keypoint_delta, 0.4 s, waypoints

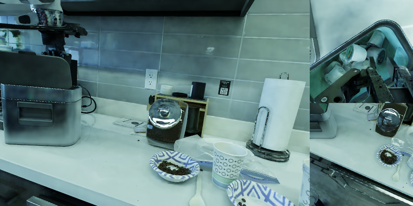R -349 49 618, 7 98 20, 89 3 -46, 25. Camera 300, 2 18 98, 99 -10 0

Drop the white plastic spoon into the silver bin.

R632490501497494513455506483
